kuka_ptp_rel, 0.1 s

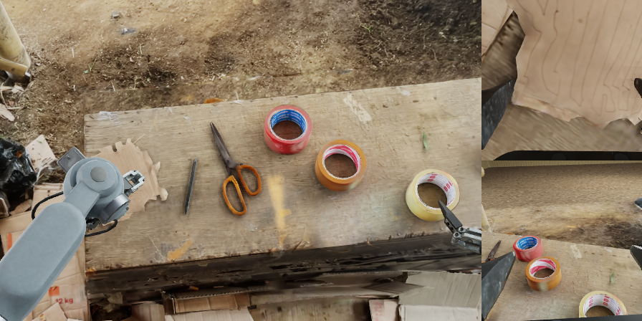R joints -101 62 71 135 41 -34 -23, 417 -322 275, 92 26 -28, 27 -96 -1, 101. L joints -3 -41 53 -82 -147 14 -63, 579 288 8, 27 3 -96, 58 -80 14, 101. Camera 112 93 1192, 41 -6 -91, -14 -99 0

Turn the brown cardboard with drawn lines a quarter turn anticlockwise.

L: PTP_REL {A1 -0.32, A2 -2.22, A3 -0.01, A4 1.57, A5 -0.06, A6 -0.36, A7 -0.56}
